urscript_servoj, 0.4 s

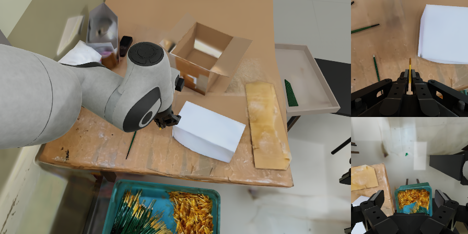R joints 1 -40 0 -152 -1 113 45, 336 -308 322, 0 -1 -100, -100 -1 0, 85. L joints -29 16 8 -128 -2 150 -54, 533 108 125, 10 -2 -99, -19 -98 0, 4. Camera 162 -22 816, 50 12 -86, 23 -97 0
servoj([0.0130, -0.6955, 0.0054, -2.6613, -0.0117, 1.9693, 0.7933]) # right
rq_move(0) # right
servoj([-0.5034, 0.2840, 0.1366, -2.2381, -0.0320, 2.6226, -0.9477]) # left
rq_move(242) # left

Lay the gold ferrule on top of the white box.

servoj([-0.4633, 0.3932, 0.0376, -2.0080, -0.0446, 2.4936, -0.6012]) # left
rq_move(254) # left
